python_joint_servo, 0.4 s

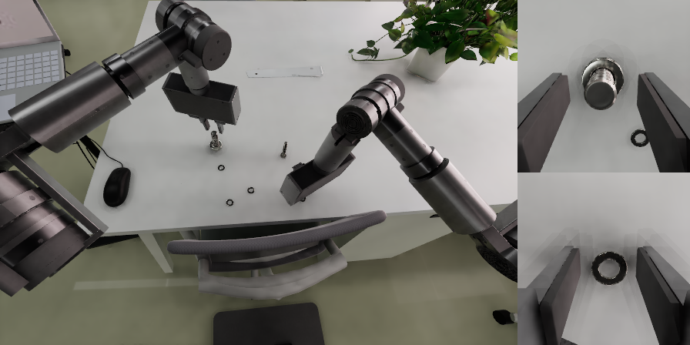R joints 145 -97 -129 -64 29 105 12, 466 -67 17, 9 5 -99, 47 -88 0, 28. L joints -141 -96 144 -60 -31 87 -29, 648 151 85, 19 -8 -98, -35 -94 1, 32. Camera 207 97 560, 52 -9 -85, -10 -99 5
right.servo_j([2.538, -1.688, -2.250, -1.111, 0.499, 1.839, 0.205])
right.gripper.move(0.028)
left.servo_j([-2.457, -1.678, 2.514, -1.042, -0.543, 1.512, -0.500])
left.gripper.move(0.032)

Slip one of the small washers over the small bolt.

right.servo_j([2.530, -1.682, -2.257, -1.117, 0.500, 1.826, 0.193])
